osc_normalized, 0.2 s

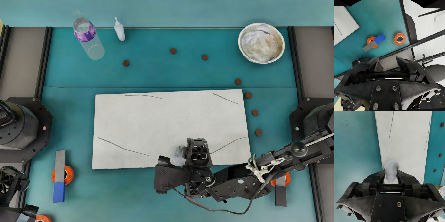R -88 -46 48, 40 25 -88, 92 -5 40, 34. L -200 373 143, 0 1 -100, -90 43 1, 61. Camera -172 3 792, 29 1 -96, 0 -100 -1

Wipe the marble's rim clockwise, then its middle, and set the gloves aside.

[-0.010, 0.165, 0.000, 0.003, -0.012, 0.006, 1.00, 0.000, 0.000, 0.000, 0.000, 0.000, 0.000, -1.00]
